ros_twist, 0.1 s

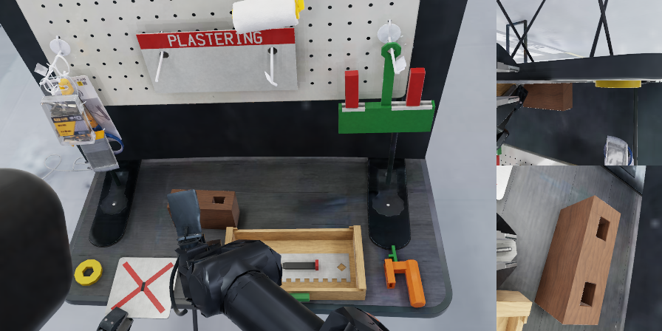R 501 27 27, 64 17 -75, 25 -97 0, 22. L 365 173 4, 92 -39 1, -1 0 100, 26. Camera 9 -202 883, 63 14 -76, 8 -99 -12

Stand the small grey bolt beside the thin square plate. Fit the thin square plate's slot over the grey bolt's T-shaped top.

right_twist: {linear: {x: 0.011, y: 0.017, z: -0.017}, angular: {x: 0.04, y: 0.03, z: -0.02}}
right_gripper: {position: 0.022}
left_twist: {linear: {x: 0.027, y: -0.010, z: -0.001}, angular: {x: 0.00, y: 0.00, z: 0.00}}
left_gripper: {position: 0.027}
